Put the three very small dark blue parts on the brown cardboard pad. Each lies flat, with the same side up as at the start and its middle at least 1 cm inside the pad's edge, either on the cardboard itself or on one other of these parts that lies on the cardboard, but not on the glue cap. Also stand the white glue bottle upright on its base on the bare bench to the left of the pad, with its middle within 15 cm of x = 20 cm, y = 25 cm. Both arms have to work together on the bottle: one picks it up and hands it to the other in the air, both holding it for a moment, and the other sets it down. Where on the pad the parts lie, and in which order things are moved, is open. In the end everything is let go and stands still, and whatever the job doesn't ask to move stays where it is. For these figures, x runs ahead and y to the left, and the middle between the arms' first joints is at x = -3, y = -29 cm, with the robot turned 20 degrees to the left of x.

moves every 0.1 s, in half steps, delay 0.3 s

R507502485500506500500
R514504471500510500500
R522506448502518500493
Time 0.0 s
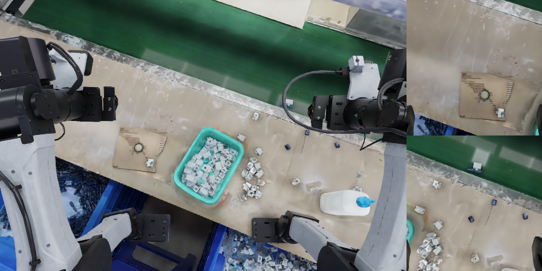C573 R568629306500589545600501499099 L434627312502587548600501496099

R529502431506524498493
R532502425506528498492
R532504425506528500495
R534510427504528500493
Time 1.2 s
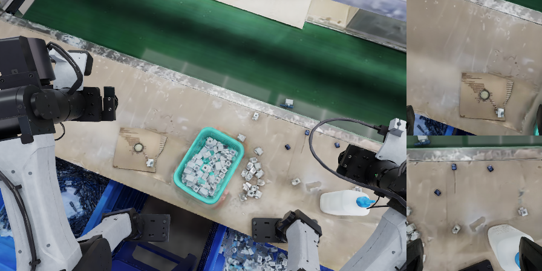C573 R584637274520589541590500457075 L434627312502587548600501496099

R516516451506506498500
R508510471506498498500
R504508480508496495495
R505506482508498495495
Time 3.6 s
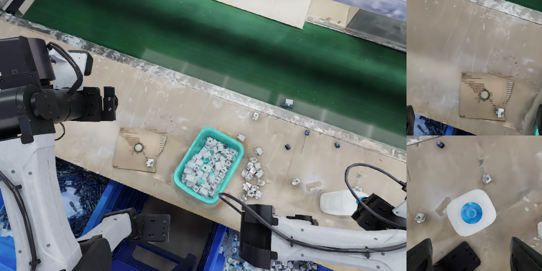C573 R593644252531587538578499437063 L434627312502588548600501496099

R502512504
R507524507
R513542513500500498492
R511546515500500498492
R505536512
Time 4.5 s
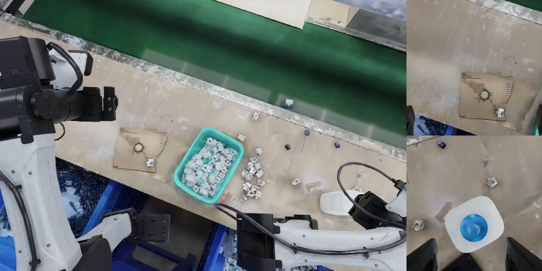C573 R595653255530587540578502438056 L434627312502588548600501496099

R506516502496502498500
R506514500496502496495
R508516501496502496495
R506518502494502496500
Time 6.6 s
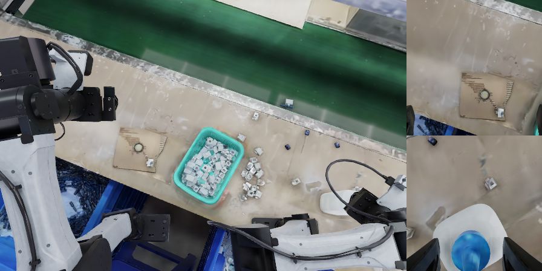C573 R597660257531587538578499437030 L434627312502588548600501496099

R498500502502500500475
R500500502502500502475
R500482502 L514506503504504500500
R500464502 L530512504510508499500
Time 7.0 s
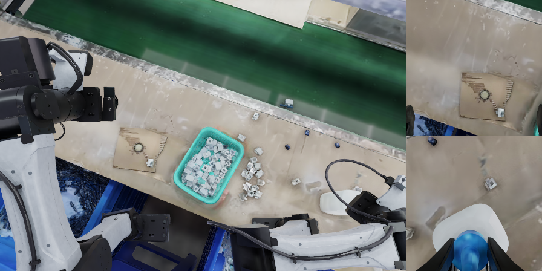C573 R597660257532587538578499437026 L434627312502588548600501496099

R495434508500496500490 L548518504516514499500
R495408514502494494490 L562514499522516498500
R490400527503490488490 L570512496524516496500
R479408538503488490490 L570516496524516496500
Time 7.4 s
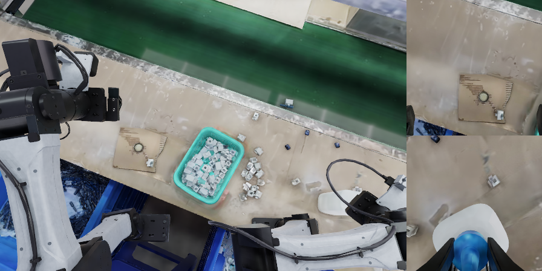C573 R595659257527589537578503437026 L437631314504586550600501491099

R462432547502486494490 L568520498524516494500
R456446552502486496490 L566522497522516494500
R450462552502490496490 L566522497521516492500
R450466550504492496490 L568522496521516492500
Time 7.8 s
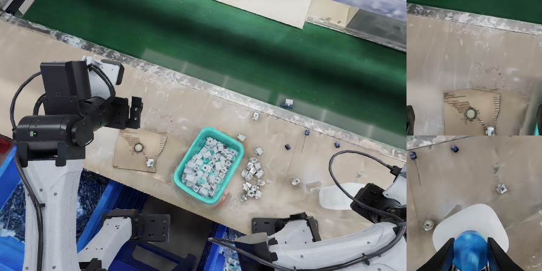C573 R591647264525588541585500447026 L450635315512578561598501479099

R452466550505496494490 L568522494521516492500
R458464552507498491490 L566522495519516492500
R460464553507498491490 L564522493519516490500
R464464555509500493490 L564522495521516490500
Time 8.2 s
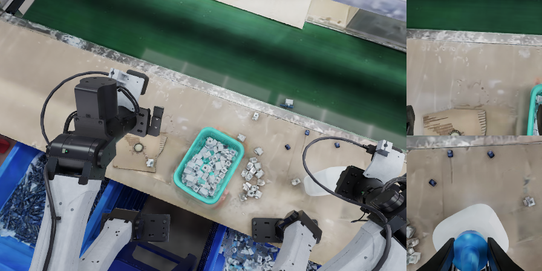C573 R579645274516589544593502463026 L462640315523570568594501467099

R465466561509500493490 L566524493521516488500
R463464563509498493490 L565524491519516488500
R461462563509496493490 L563524489517516489500
R461460565511494493490 L563524489519516488500
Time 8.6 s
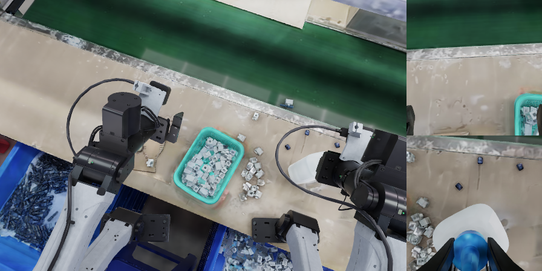C573 R568645283510589545597502475026 L474645315534559573590501456099

R459460568513492493490 L563524489519518486500
R458460570514488495490 L563526489517518487500
R456458570516488495490 L563526487517518487500
R452458570516486497490 L565532487515520487500
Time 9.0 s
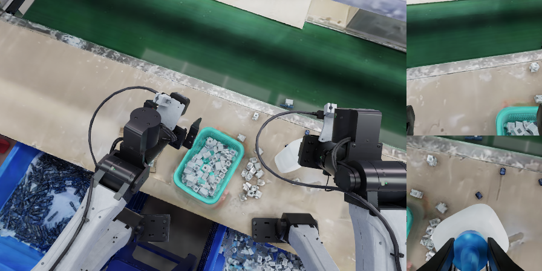C573 R558645293506589544599501486026 L486650315546548575584501447099

R450458570514484497490 L565540485511520489500
R450460570514482497490 L567542485511520487500
R446458573514482497490 L569540482511522487500
R447458568514480497490 L563540481509520487500
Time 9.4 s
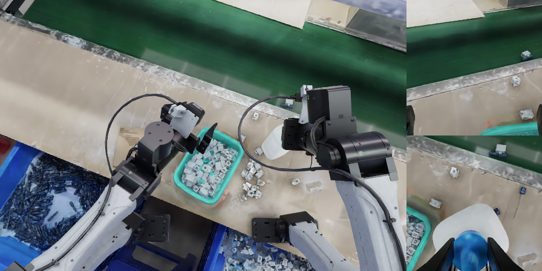C573 R549644303500589545600501497026 L497654314558534574578502438099

R462460551514486497490 L545532482503516492500
R468460545514486499490 L541526483502516494500
R469460543514486499490 L539516485503516492500
R468458545514486499490 L539518483503516492500
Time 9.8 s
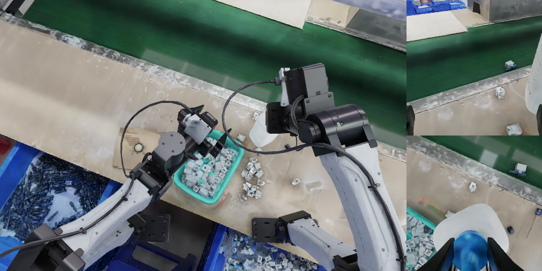C573 R541643311497589546600501505026 L506659313566524571573502432099

R469462539514486499490 L535520481502514494500
R477462532514490501490 L527514484502512494500
R480460528514492501490 L523510486502512494500
R480460528514492501490 L521508486500510496500
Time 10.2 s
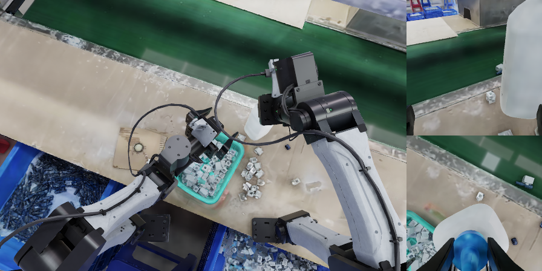C573 R537643316495589546599500512026 L511662312571519568569502428099

R480460528512492501490 L523510486500510496500
R480462530512492499490 L523506486502510494500
R480462528512492499490 L521508486500510494500
R482464524512492499490 L517510487498510496500
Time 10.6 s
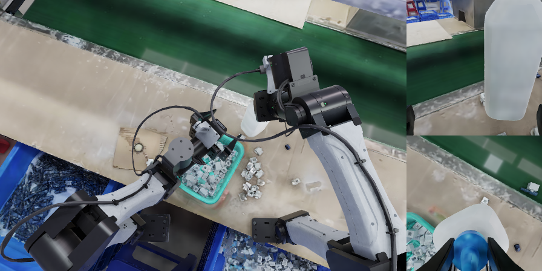C573 R534643319493588546599500515026 L514663311573516566567502426099

R488464519512494501490 L515504487500510498500
R491464517512496501490 L511502487500508498500
R491464515514496501490 L509500489500506498500
R493464515514498501490 L509500489500506498500
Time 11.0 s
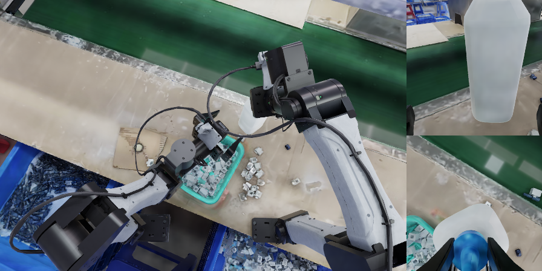C573 R533642320492589546598500518026 L516664311574514565566502425099

R493464515512498501490 L509500489500506498500
R495466512512498499490 L507500491
R495470510510498499490 L505500494
R496482506506498500490 L504500498
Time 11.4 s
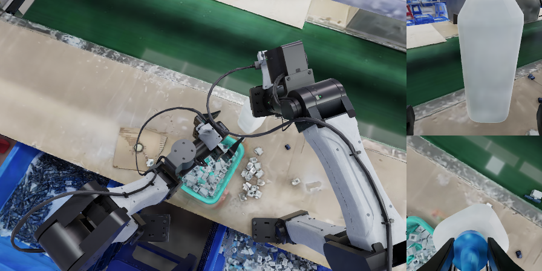C573 R532642321491588547598500518026 L516664310575514564565502424099

R500490504
R502494504
R502498502
hold
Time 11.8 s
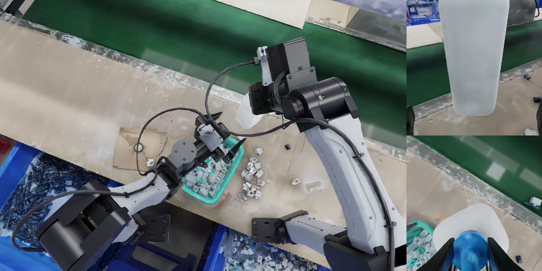C573 R531638322490586550598500520026 L517665309576514563563501423099

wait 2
L511500511
L522502522
L541500537
L552486546
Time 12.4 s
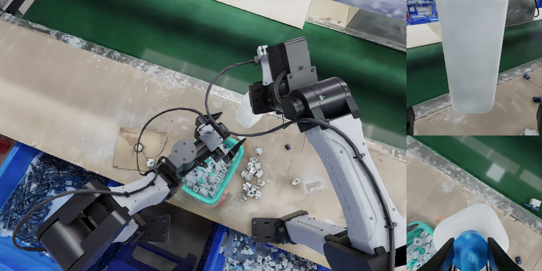C573 R531638322490586550598500520026 L517665309576514563563501423099

L543480539504500496500
L535484535
L531484534504498496500
L531488532
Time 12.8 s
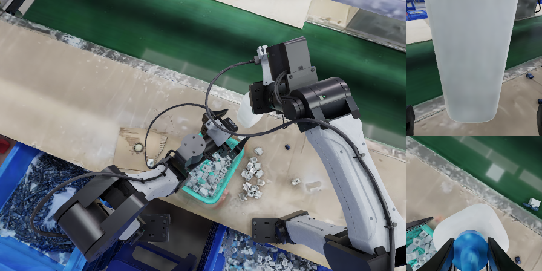C573 R531638322490586550598500520026 L523668314577516562563500422099

L528486528
L524482524504498496500
L520482522504498496500
L518484523504496498500
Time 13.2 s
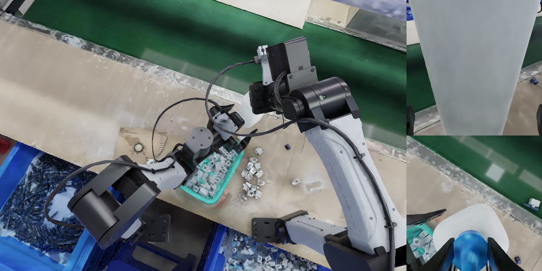C573 R531638322490586550598500520026 L527669318577516562562500422099

L520486522
L520486522
L516488521
L510488519
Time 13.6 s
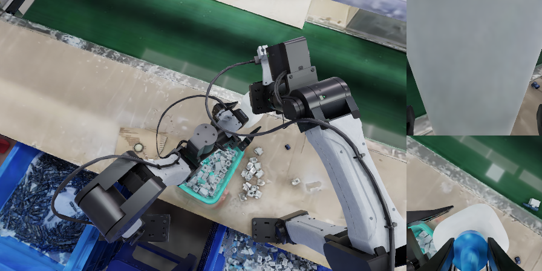C573 R531638322490586550598500520026 L530668320578516561562500422099

L505488516
L503488516
L503488516
L503488514
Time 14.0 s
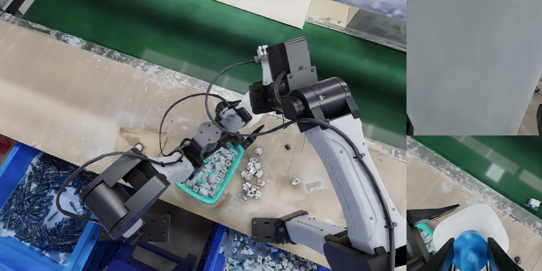C573 R531638322490586550598500520026 L532668320578515561562500421099

L501492512
L499496508
L498500506
hold
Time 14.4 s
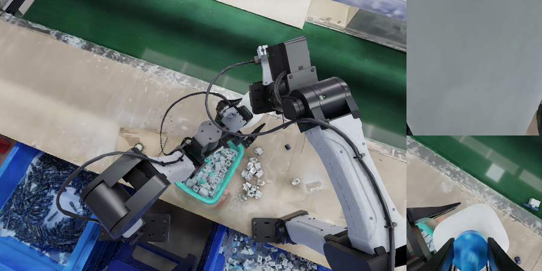C573 R531638322490586550598500520026 L532667322577514562562500422099

hold
hold
hold
L500500500500500500460
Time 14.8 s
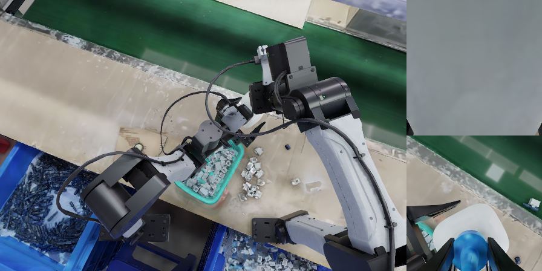C573 R531638322490586550598500520026 L532667322577514563563500423099

L500500500500502500460
L500500500500500500460
L500500500500502500460
L500500500500500500460
L500500498500500500460
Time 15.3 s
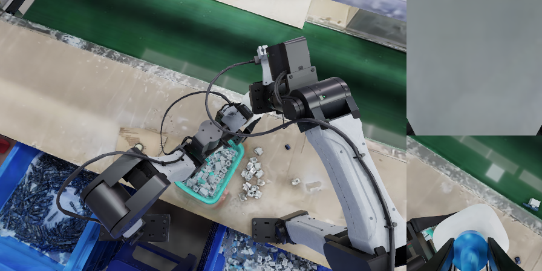C573 R531638322490586550598500520026 L532667322577514563563500423062

hold
hold
hold
hold
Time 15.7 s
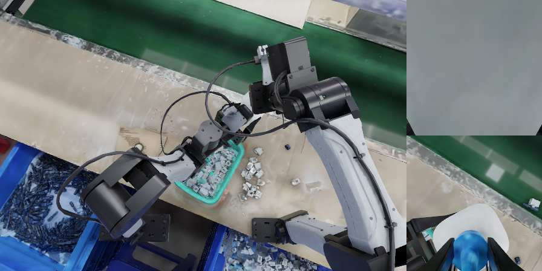C573 R531638322490586550598500520026 L532667322577514563563500423061

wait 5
R500500500500500500521
R500500500500500500521
R500500500500500500517
L500492500
R502494494 L500490500
R503486490 L500490500
R505474484 L500490500
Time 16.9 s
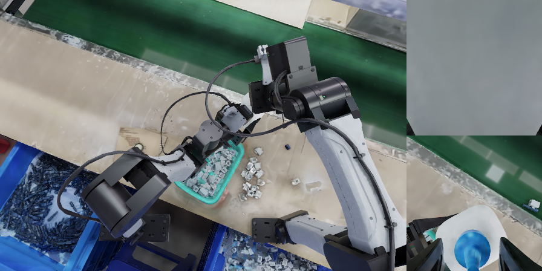C573 R531638322490586551598500520046 L532668322576516562563500423061

R504462480 L500490500
R504454478 L500492500
R504450474 L500492500
R508450469 L500494500
R509452465 L500496500
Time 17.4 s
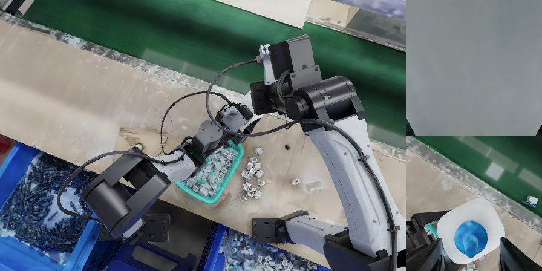C573 R532634320490587549598500520046 L532668322576515563563500423061

R517468462502496502500 L483496507502496498490
R525484462 L463496517502490498490
R527506466500492502500 L440500525500484500490
R528530470496492500500 L421498535500478500490
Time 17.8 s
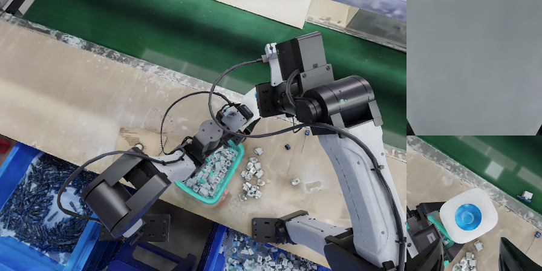C573 R533629315491586549598499520046 L532667322577514563563500423061

R522544476492490501500 L413486539504476498490
R520550480492488501500 L413478539506474496490
R520548478494488500500 L413480537504474498490
R518546476494488502500 L412484533504474498490
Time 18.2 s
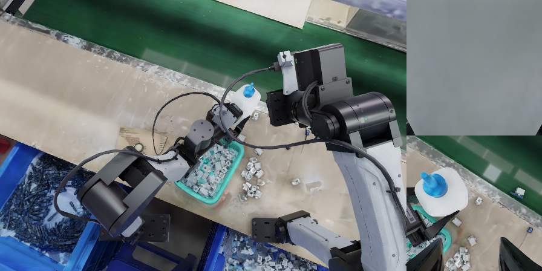C573 R539630312491586551598498521046 L522670326570517569570500429061

R518544476494488502500 L410486533504474498490
R518546478494488502500 L410488533504474498490
R518548478494488502500 L410488531502474498490
R516546477494486502500 L410486529504476498490
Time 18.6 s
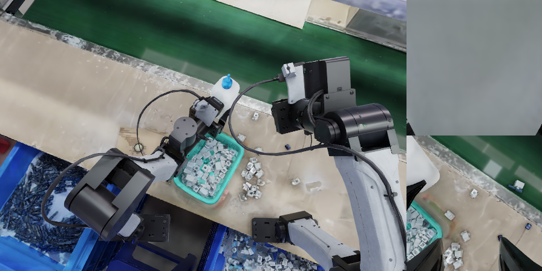C573 R544637310490587549597498523046 L508670332560515578579501439061

R516546477494486502500 L410486527504476498490
R516546479496486504500 L412490527504476498490
R516546479496488504500 L414490525502476498490
R514546477494488504500 L412488525504476498490
